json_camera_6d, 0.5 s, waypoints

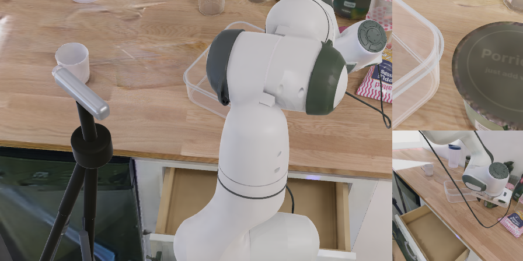R 302 -143 1649, -15 15 98, 97 -17 17, 82. Camera 1235, 0 -63 -78
{"arm": {"position": [0.302, -0.143, 1.649], "rotation": [-0.191, -0.975, 0.116, 0.970, -0.169, 0.174], "gripper": 0.082}}

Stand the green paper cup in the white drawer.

{"arm": {"position": [0.307, -0.157, 1.675], "rotation": [-0.191, -0.975, 0.110, 0.975, -0.175, 0.140], "gripper": 0.082}}
